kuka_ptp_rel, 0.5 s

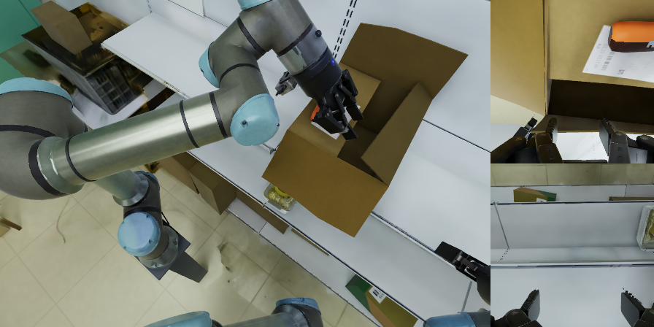R joints 45 -127 110 -96 -70 -40, 376 -366 635, 48 0 -88, 1 100 1, 87. L joints 52 -97 86 -120 -119 31, 445 -37 762, 15 -73 -67, 98 19 1, 51. Camera 51 -58 1172, 39 30 -87, 61 -79 0

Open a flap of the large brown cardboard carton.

L: PTP_REL {A1 -1.53, A2 1.05, A3 2.65, A4 -4.34, A5 0.98, A6 -1.34}
L: GRIP(50.2)
